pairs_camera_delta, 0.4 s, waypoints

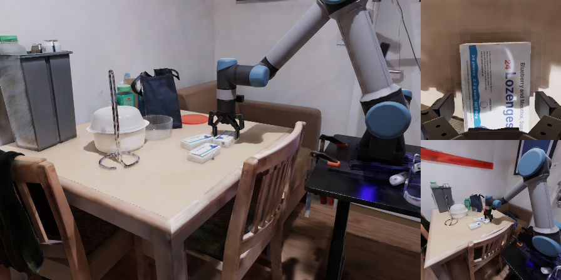R 62 -16 1291, 0 94 34, 90 14 -40, 84. Camera 446, 0 -94 -34

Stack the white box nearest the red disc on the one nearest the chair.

position x=+3 y=+1 z=+1 rotation rx=-0.3 ry=+0.0 rz=-0.1 grip=-26
